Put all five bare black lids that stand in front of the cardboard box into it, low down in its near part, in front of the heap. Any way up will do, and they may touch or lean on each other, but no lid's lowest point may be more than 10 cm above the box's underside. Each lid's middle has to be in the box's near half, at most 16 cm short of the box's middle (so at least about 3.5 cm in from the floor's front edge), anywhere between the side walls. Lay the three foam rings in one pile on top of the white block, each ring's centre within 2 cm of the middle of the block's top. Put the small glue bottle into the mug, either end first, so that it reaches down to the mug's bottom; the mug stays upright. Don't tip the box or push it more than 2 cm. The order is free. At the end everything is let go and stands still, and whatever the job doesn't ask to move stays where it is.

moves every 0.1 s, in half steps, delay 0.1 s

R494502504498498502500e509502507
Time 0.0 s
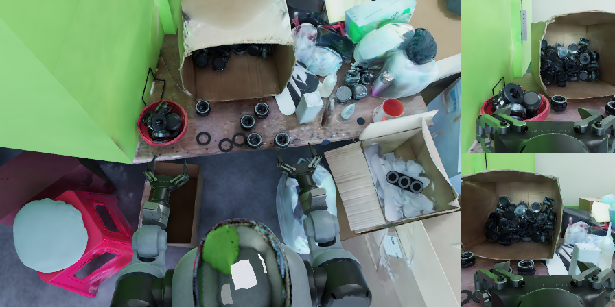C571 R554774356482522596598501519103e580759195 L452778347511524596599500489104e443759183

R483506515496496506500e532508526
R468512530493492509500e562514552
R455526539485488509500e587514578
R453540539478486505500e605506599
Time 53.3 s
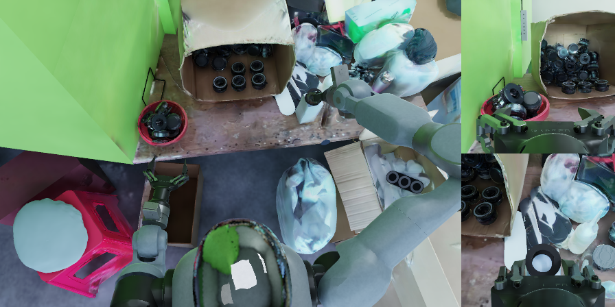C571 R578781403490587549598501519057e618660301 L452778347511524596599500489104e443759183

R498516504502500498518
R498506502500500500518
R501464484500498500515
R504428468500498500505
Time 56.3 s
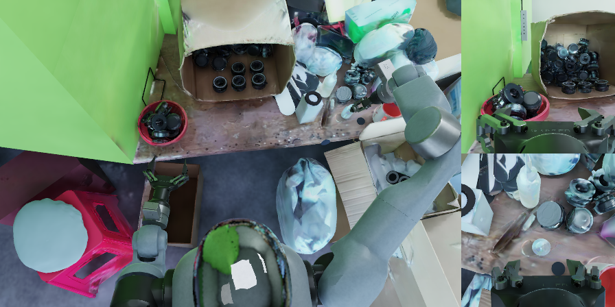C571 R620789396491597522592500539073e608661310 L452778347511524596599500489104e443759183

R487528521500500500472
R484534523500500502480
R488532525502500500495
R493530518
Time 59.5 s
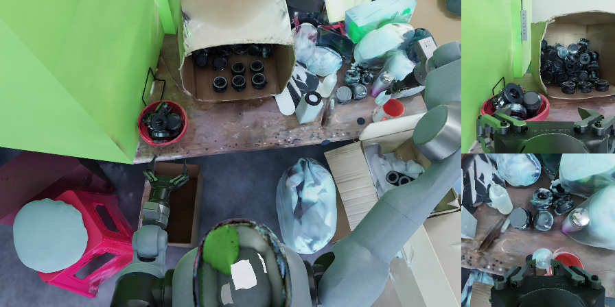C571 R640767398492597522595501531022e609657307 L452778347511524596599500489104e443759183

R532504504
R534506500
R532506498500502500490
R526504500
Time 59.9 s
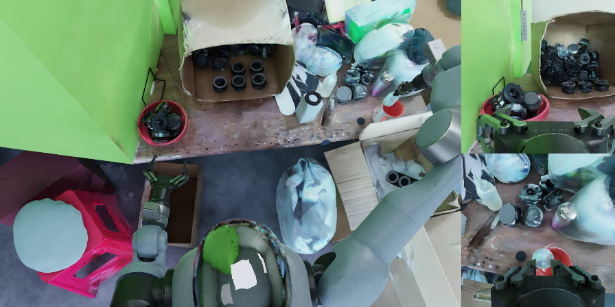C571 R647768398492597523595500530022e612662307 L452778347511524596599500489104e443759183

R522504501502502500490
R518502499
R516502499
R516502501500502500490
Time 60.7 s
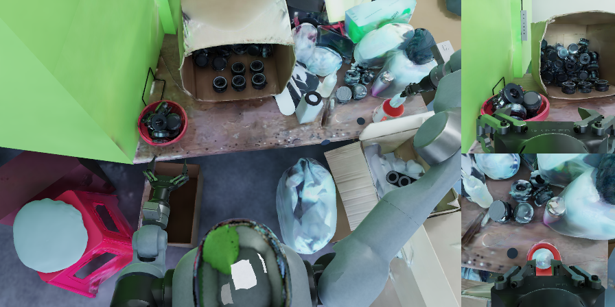C571 R653770398493597523596500528022e614666308 L452778347511524596599500489104e443759183

hold
hold
hold
hold
hold
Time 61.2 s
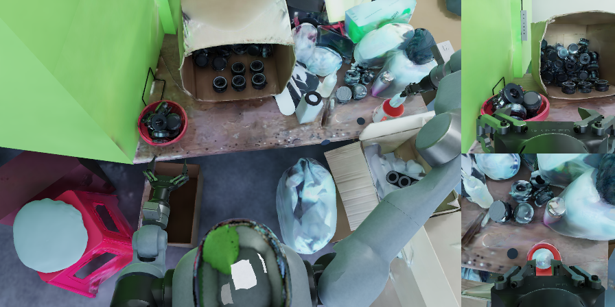C571 R653770398493597523596500528022e614667307 L452778347511524596599500489104e443759183

R500526502
R500552504
R500572498
R502572498
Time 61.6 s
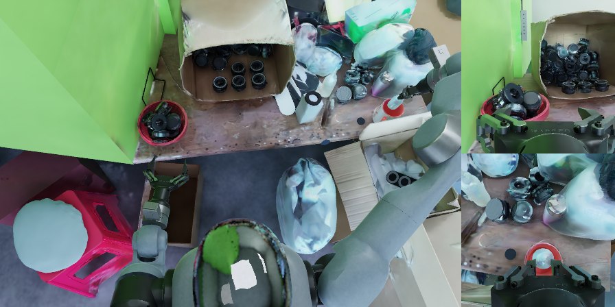C571 R653776398493597523596500528022e615671308 L452778347511524596599500489104e443759183

R500558500
R500558500
R500564502
R498556500
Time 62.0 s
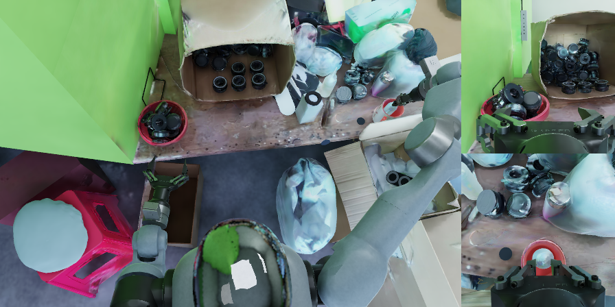C571 R654789398493597523596500528022e615679310 L452778347511524596599500489104e443759183

R496538502
R498526506
R498516504502500498514
R498506502500500498509e490496507
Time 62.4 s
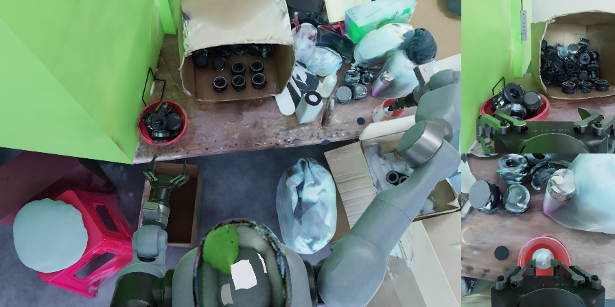C571 R654797398494597523596500528023e614684312 L452778347511524596599500489104e443759183

R492472503500500502507e492474503
R498446500
R498418502500500500519
R498406498500500500519
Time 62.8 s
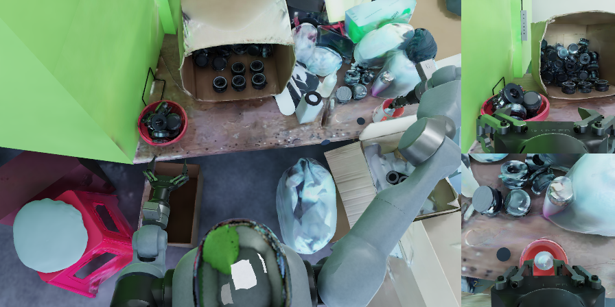C571 R654788398494597523596499527035e613677311 L452778347511524596599500489104e443759183

R498398500500500500514
R496396498
R498438500
R496480502
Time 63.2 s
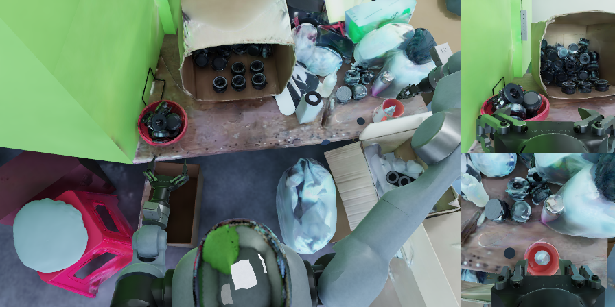C571 R654771398494597524596499527049e613667308 L452778347511524596599500489104e443759183

R498504496
R498502496
hold
hold
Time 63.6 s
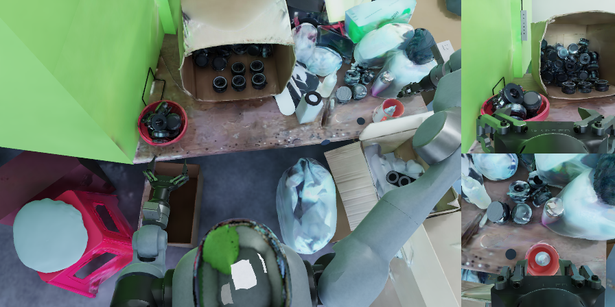C571 R653770398494597523596500527049e613666308 L452778347511524596599500489104e443759183

hold
hold
hold
hold
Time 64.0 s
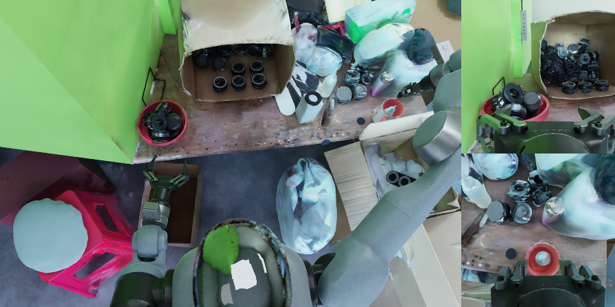C571 R653770398494597523596499527049e613666308 L452778347511524596599500489104e443759183

hold
hold
hold
hold
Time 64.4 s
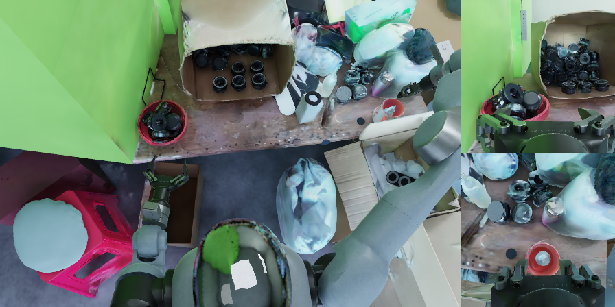C571 R653770398494597523596499527049e613666308 L452778347511524596599500489104e443759183

hold
hold
hold
hold
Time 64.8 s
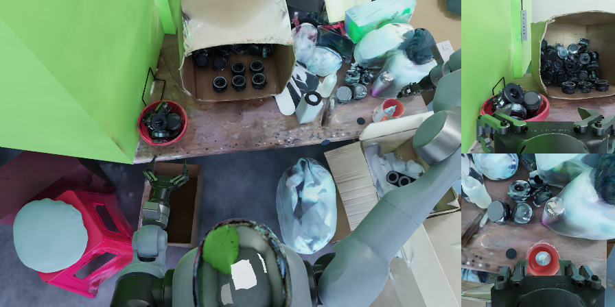C571 R653770398494597523596500527049e613666308 L452778347511524596599500489104e443759183

done
